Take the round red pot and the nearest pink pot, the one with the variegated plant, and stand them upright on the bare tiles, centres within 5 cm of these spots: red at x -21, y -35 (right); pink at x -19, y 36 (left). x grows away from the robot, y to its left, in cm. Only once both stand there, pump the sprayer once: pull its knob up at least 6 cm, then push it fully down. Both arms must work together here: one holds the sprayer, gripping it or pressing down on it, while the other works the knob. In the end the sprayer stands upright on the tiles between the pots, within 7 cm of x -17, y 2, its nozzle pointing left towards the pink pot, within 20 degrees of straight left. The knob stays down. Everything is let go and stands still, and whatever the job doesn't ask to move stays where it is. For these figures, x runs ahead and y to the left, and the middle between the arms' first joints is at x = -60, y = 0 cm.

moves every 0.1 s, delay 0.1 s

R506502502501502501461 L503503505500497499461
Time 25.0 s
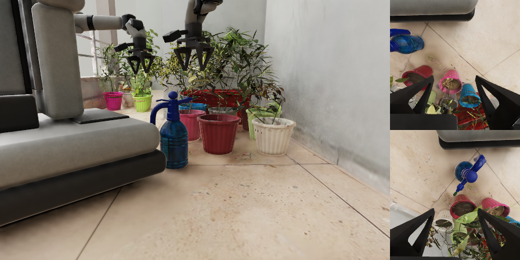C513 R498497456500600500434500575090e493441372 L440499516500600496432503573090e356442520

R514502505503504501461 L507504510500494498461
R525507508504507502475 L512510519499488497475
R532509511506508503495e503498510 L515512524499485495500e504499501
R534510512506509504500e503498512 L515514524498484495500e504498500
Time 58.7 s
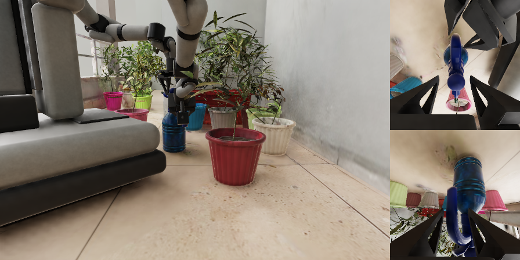C513 R488541489499571570400504495050e492448391 L477521502500600500427500432066e398451515

R504498504501500498460 L499500500500500500460
R504497504501500498465 L500500500500500500460
R501498503500500499479 L501500501501500500467
R501499503500500499479 L501500501501500500468
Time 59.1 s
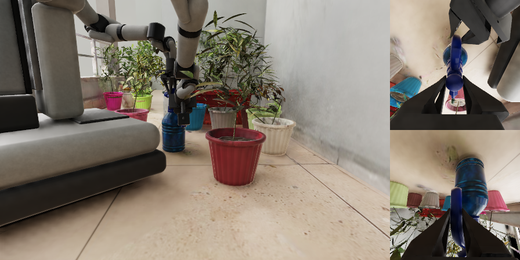C513 R488541489499571570400505494023e492446393 L476521501499600499427499432034e398451515

R501498503500500499479 L500500501500500500468
R501499503
R501499503
R501499502
R501499501
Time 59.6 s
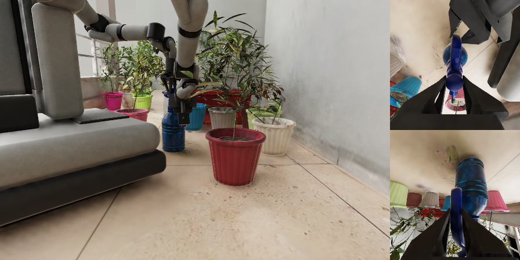C513 R488541489500572570400505494023e492446393 L476521502499600500427499432034e397449515

R501499501
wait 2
L500493500
L501486500
L500476499
L500470498
L500468498
L500470498
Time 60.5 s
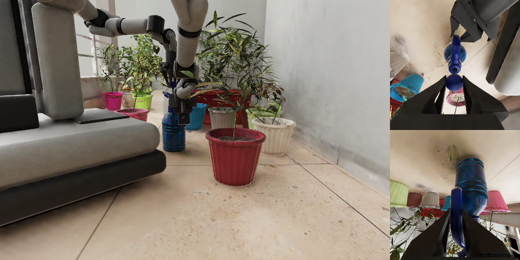C513 R488541490500572570400506494023e492446393 L476511502499600500427499432034e397444515

L500474498
L500478498e500478500
L500487498e501484499
L500494499
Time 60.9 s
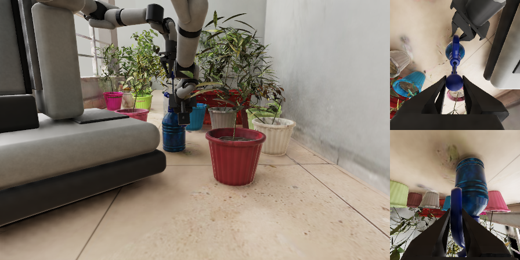C513 R488541490500572570400506494023e492446393 L476502502499600499427499432034e397438516

hold
hold
L500511499
L500520499
L500529499
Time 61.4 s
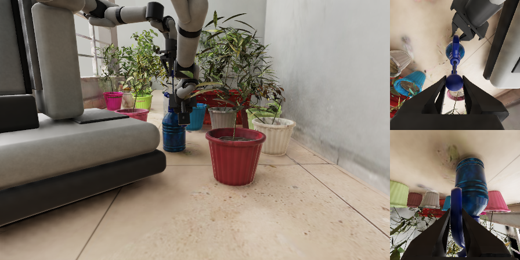C513 R488541489500572570400506495023e492446393 L476505502499600500427499432034e397438516

L500531499
L500525499
L500520499
L500517499
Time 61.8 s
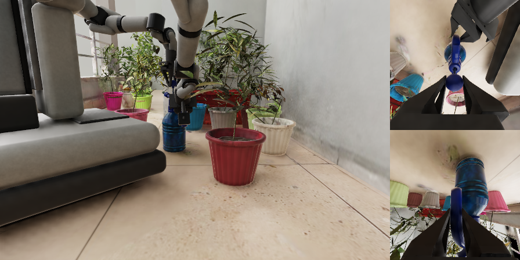C513 R488541489500572570400506495022e492446393 L476514502499600500427499432034e398444515

L500516499
L500513499
L500511499
L500510499
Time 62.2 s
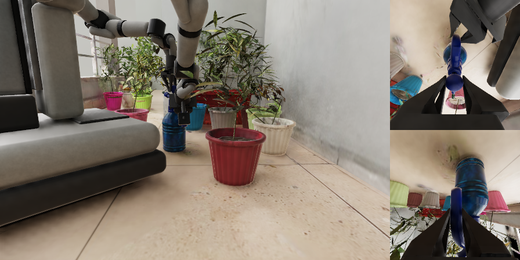C513 R488541489500572570400506495022e492446393 L476519502499600500427499432034e398447515

L500509499
L500509499
L500509499
L500508499
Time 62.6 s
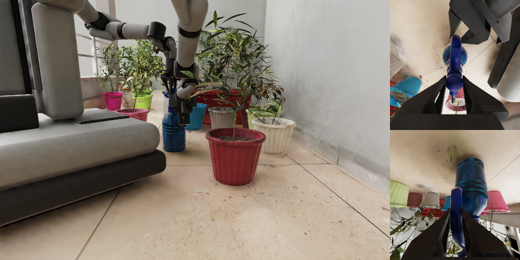C513 R488541489500572570400506495022e492446393 L476521502499600500427499432034e398449515

L500507500
L499507500
L499507500
L499507500
L499507500
L499507500
L499507500
L499507500
L498507500
L498507500
L499507500
L499507500
L498507500
R500500500500500500531 L498507500500500500533
R500500500500500500531 L498507500500500500533
R500500500500500500527 L498507500500500500528
R499501499500500500507 L501501503501500500509
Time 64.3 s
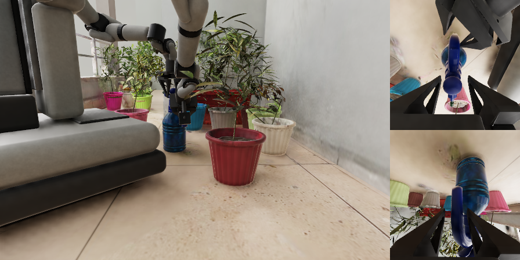C513 R489541490501571570400506495051e493446393 L476523501499600499427498432064e398450514

R498502499 L502499503
R498502499
hold
R500498492 L500491500
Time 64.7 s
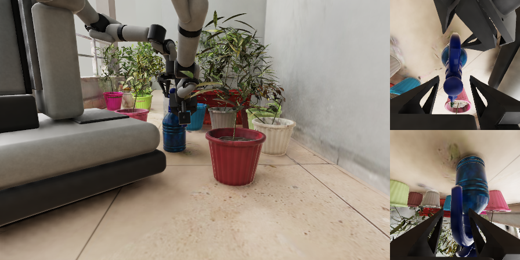C513 R489541490501571570400506495052e492445392 L476523501499600499427499432065e398449514

R500496483 L500483500
R500492473 L500471501500500500525
R504491464e497473482 L499464500500500500525
R503491471e497474489 L499469501500499500515
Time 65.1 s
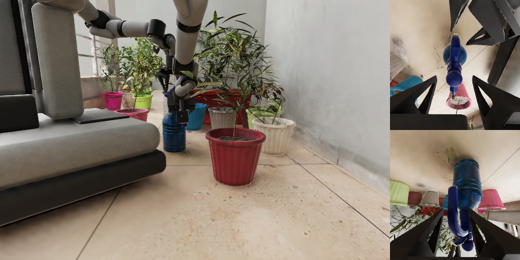C513 R486538481499571571400505493052e492440388 L477515501499600500426500433088e398445515

R499480479500501499539 L499466500
R492468481501501499539 L497461498
R491471483501501499525 L499462500
R497482483499502499506 L500470501
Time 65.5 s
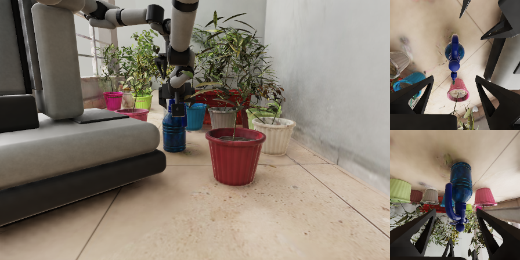C513 R482528474498570571400505493089e490430382 L477500502500600501426501433090e398437515

R501492491e496485498 L497487499
R502497497e498491503 L497496498
R505499501 L497500498
R502499503 L497500498
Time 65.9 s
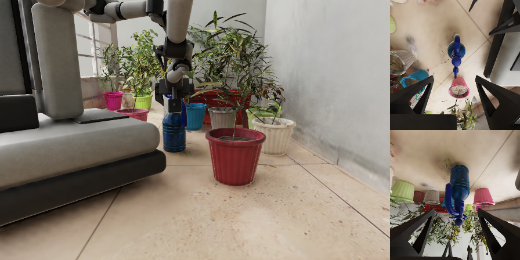C513 R482527470499572570400504494090e489426380 L477497502500600501427500432090e397433515

R502500501 L498500499e499495500
R502500501
R502500501 L501499503
hold
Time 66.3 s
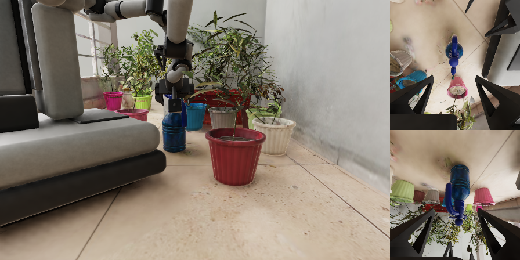C513 R482527470500571570400505495090e489426380 L476497501499600499427499432090e397432515

hold
hold
hold
hold
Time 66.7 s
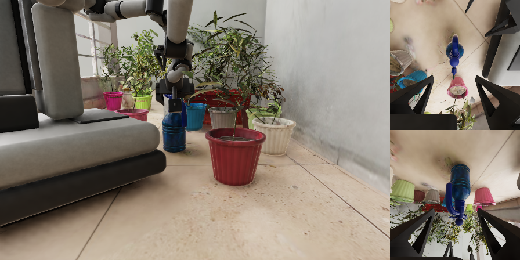C513 R482527470500571570400505495090e489426380 L477497501500600500427500432090e397432515

hold
hold
hold
hold
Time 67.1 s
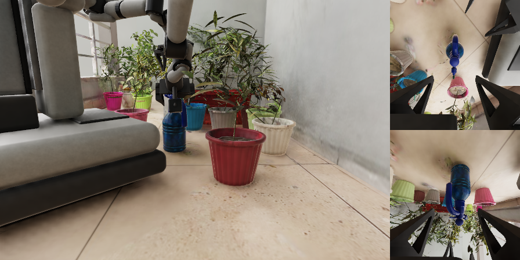C513 R482527470500571570400505495090e489426380 L477497501499600500427499432090e397432515

hold
hold
hold
hold
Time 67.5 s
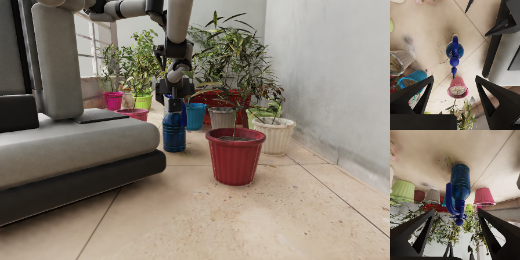C513 R482527470500571570400505495090e489426380 L477497501499600500427499432090e397432515

hold
hold
hold
hold
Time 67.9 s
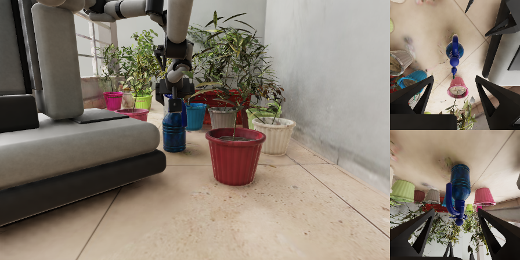C513 R482527470500571570400505495090e489426380 L476497501499600500427499432090e397432515

hold
hold
hold
hold
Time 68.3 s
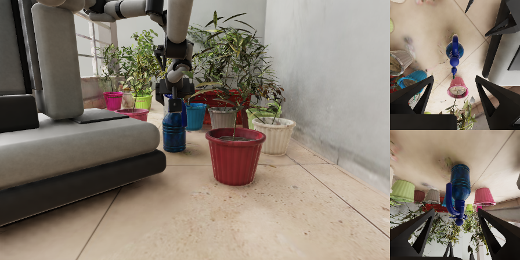C513 R482527470500571570400505495090e489426380 L476497501499600500427499432090e397432515

done
